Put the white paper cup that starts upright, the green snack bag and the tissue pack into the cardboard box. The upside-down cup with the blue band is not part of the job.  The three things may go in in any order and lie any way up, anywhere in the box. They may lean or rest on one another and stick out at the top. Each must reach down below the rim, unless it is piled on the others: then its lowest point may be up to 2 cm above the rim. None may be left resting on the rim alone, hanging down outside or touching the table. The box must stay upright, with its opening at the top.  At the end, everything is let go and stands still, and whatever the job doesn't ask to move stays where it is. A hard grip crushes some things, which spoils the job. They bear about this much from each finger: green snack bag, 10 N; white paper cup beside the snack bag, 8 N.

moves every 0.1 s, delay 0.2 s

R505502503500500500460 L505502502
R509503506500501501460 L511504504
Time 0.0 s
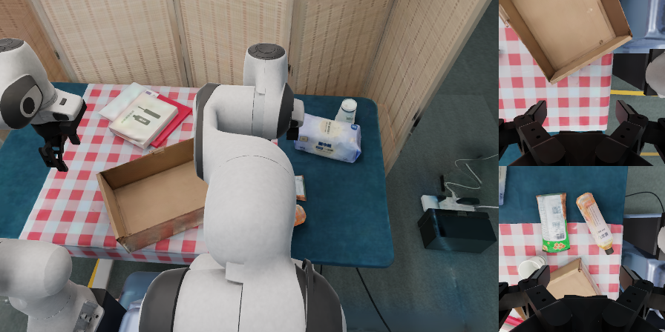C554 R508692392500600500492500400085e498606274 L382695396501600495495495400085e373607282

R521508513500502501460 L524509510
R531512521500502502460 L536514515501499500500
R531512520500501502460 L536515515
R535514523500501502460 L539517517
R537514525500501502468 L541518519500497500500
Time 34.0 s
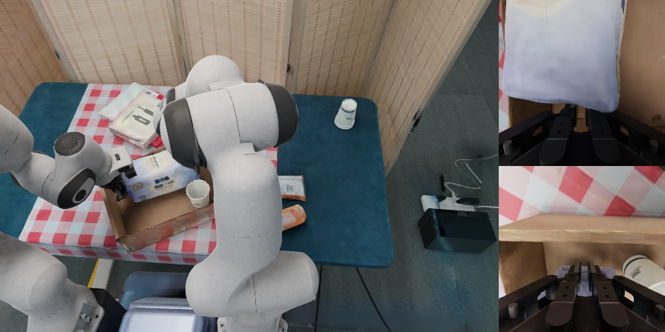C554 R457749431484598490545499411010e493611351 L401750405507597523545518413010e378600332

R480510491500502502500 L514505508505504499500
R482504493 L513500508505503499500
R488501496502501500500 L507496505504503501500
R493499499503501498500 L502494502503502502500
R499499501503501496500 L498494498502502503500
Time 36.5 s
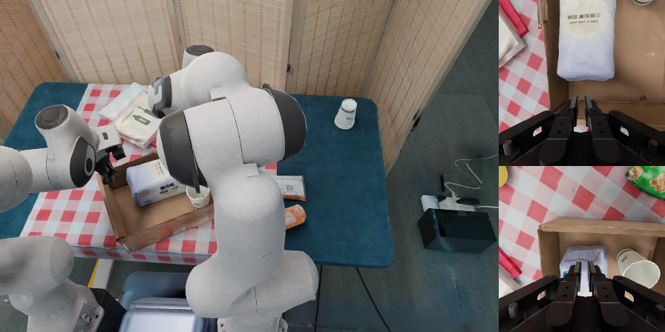C554 R460726434488599494546501411010e494605338 L399725404504597523542519411010e390604291

R503499495 L492500495
R500498496 L496499497
R499497497 L499498500
R499497498
L502500502
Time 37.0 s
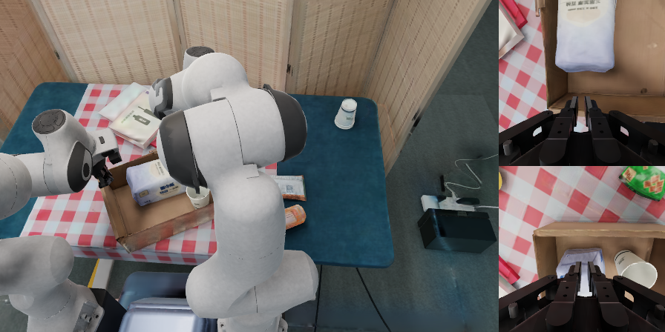C554 R461727433489599494543499410010e494604338 L396726402502597524543521412010e391605289

L502501501
L502501501
R500502501 L502501501
R500502502 L502501501
R499501502 L502501501
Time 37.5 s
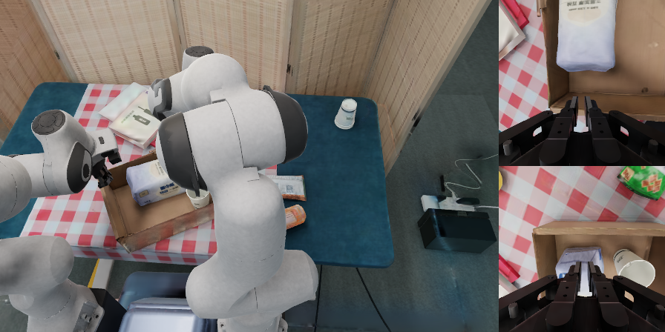C554 R461726433489599495543500410010e494604336 L395726402501597524542522412010e391606288

R499501502 L502501501
R499501502 L502501501
R499501502 L502501501
R499501502 L502501501
R499501502 L502501502
R499501502 L502500502
R499501502 L502499502
R499501502 L501499502
R499501502
R499501502
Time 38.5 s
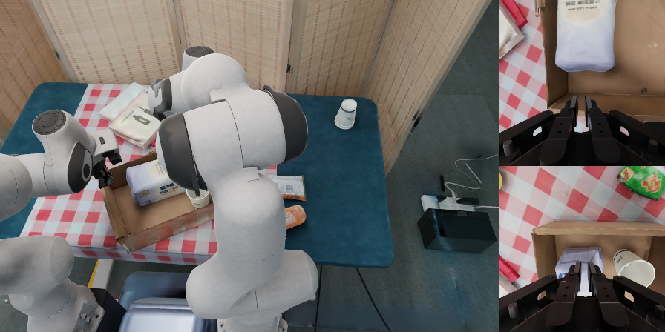C554 R461726433489599495543500410010e494604336 L396726402501597524542521412010e391605289

R499501502
hold
hold
hold
hold
hold
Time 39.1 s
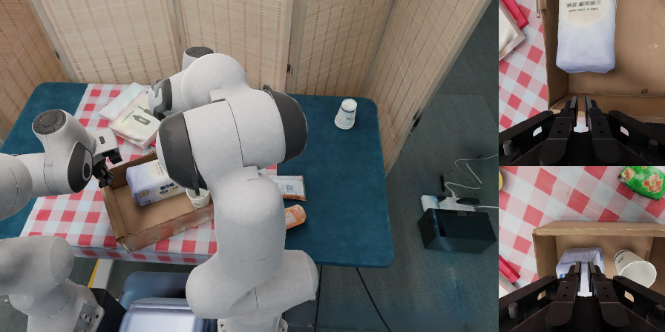C554 R461726433489599495543500410010e494604337 L396726402502597524543521412010e391605289

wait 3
R505500498 L505499501
R510499497500501500500 L511499502499501500500
R524498495500503500500 L525498505497502501500
R538497492500505499500 L538497507496503501500
R536497491500505499500 L534498505496502501500
R541494488501505499500 L538499505495503502500
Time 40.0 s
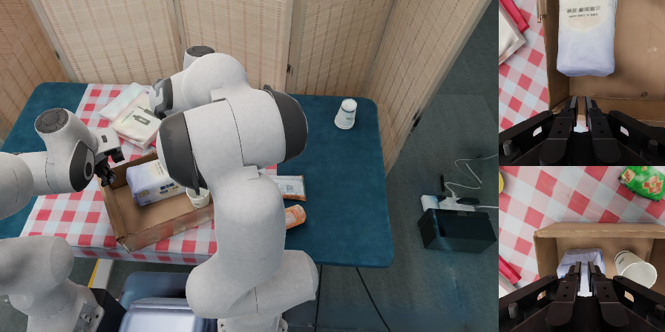C554 R464726434489599495541500409010e495604337 L400725404502597524542521412010e391605290

R542492485501505499500 L539499505494503503500
R546491483501505499500 L543499506493504504500
R550491482501506499500 L546499507492504504500
R551492481501506499500 L546499509492504504500
R551493481501507499500 L545500510492504504500
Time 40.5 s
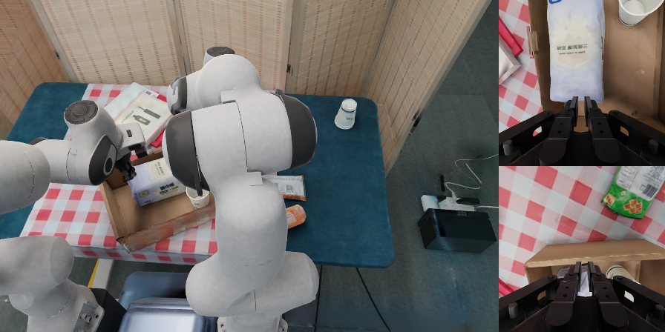C554 R477726433490599495535499406010e497603334 L414724406502598522538519409010e393603295

R550495481501507499500 L545502511492504504500
R550496481502506499500 L545503511492504504500
R549497481502506499500 L546504511492503504500
R549498481502506499500 L546504511493503504500
R548498482502506499500 L547504512493504504500
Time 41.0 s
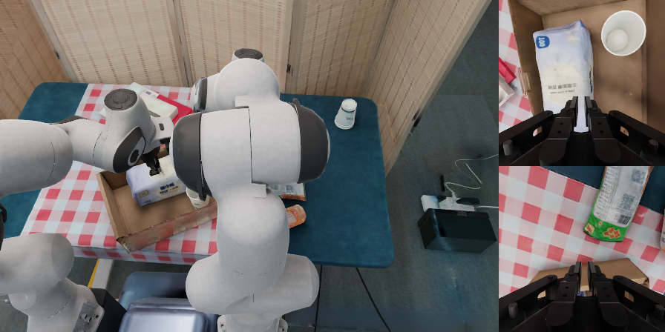C554 R497725429492600497525499403010e501601330 L434723409500599516531515406010e395602307

R548499482502506499500 L546504512493504504500
R548499483502506499500 L547504512492504504500
R547499483502507499500 L547504512492503503500
R547499483502507499500 L548504513492503502500
R546501483501506499500 L549505514491503501500
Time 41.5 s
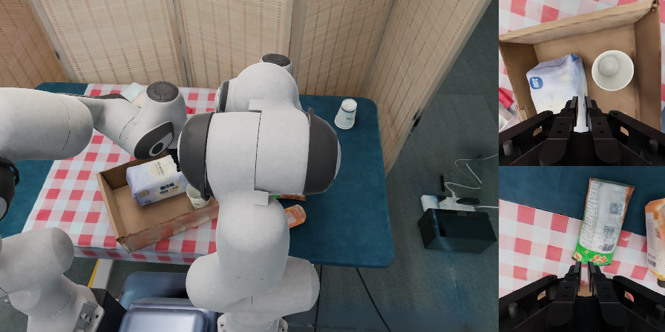C554 R514726426494600498516499401010e504601327 L452725412495599512525513404010e393602326

R546502483501506499500 L549508514491503502500
R545504484501506499500 L548510513491503502500
R545508485502506499500 L547514513492503504500
R544511485501506499500 L544516514494503504500
R540514486501505499500 L540516515495503505500
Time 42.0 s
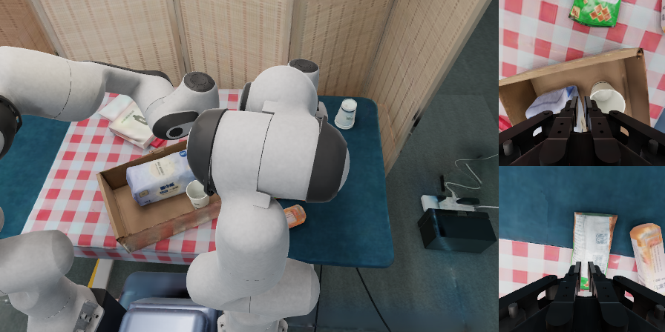C554 R530727422495600498507499400010e506601327 L468726415495600506520507402010e387607351

R530513489501504500500 L529513514496502505500
R525512491501503500500 L522511514497501505500
R521511492501503500500 L517509514499501505500
R518510493 L514507514500501505500
R517509494500502500500 L512505513500501504500
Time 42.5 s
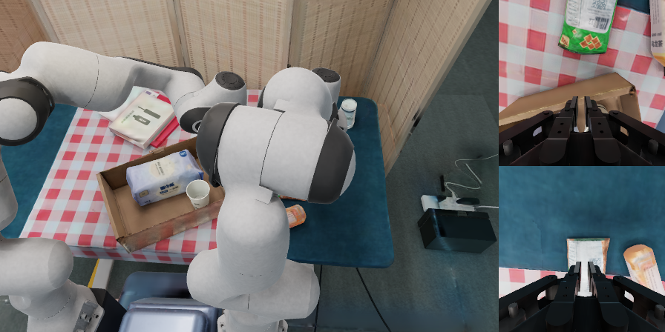C554 R543731419497600499500499400010e509601328 L483731416493600499516500401010e392617366

R515508494 L509504512500501504500
R513506495 L506503512500500504500
R512505496501501500500 L503502512501500504500
R512504497 L503502512501500504500
R512504497 L503502511501501505500
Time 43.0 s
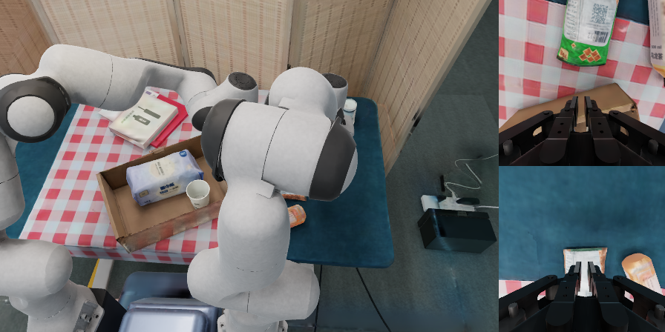C554 R548734418497600499498499400010e510602330 L489734418492600497514499401010e396622371

R511504497501501500500 L502501510501501505500
R509503498 L500500510502500504500
R507502498 L497499510502500504500
R505501498 L495498510502500504500
R504500498 L493497509502500504500
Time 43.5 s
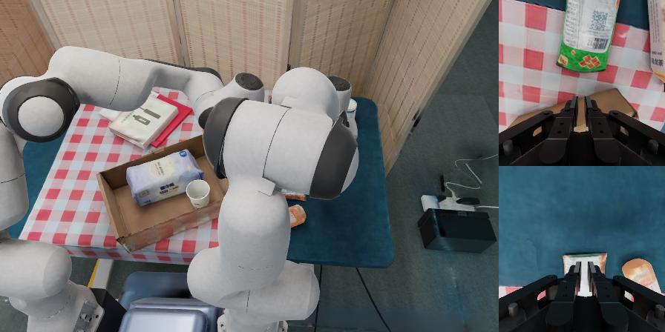C554 R550735417498600500496499400010e511602331 L492736418491600497513498401010e398625373

R504500498 L493497509502500504500
R503500498 L495497507502499503500
R502500499 L497498505
L499499502
hold
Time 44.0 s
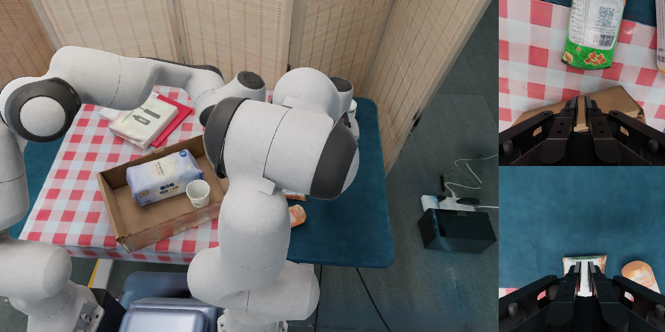C554 R551735417498600500496500400010e511602331 L490735420488599498514500401010e398625374

R498500500
R498500500
R498500500
hold
hold
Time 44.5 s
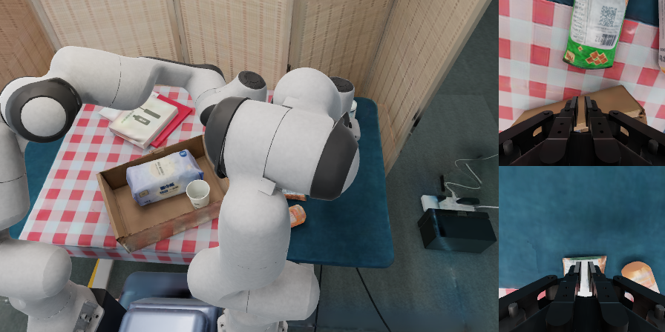C554 R552735417498600500496500400010e511603332 L490735421488599498514500401010e399625374

R499505500 L500505499
R499509500 L500509499
R499522500 L500521499
R499533499 L501532498
R498543499 L502542498
R498549499 L504548498
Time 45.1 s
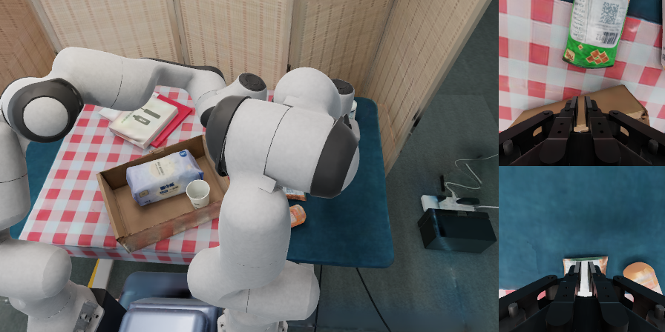C554 R552737417497600501496501400010e511603333 L489737421486599498514500401010e399627374

R498538500499499500500 L504537498
R498535501 L504534498500500497500
R498530503 L504529499500500497500
R499525504 L504524501501500497500
R499523504 L504522501501500497500
